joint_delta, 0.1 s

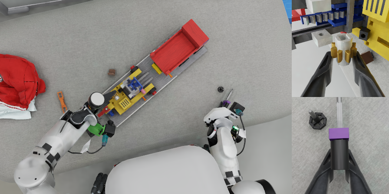R joints 10 -5 -4 -4 31 -35 16, 208 -262 12, 60 -42 -68, -69 -71 -16, 11. L joints -65 45 -93 10 29 0 -14, 308 81 96, 39 -74 -55, -26 48 -84, 21. Camera 204 9 1023, 9 -3 -100, -22 -97 1

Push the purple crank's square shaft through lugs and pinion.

R500500500500500500500489 L569477555515547582504479
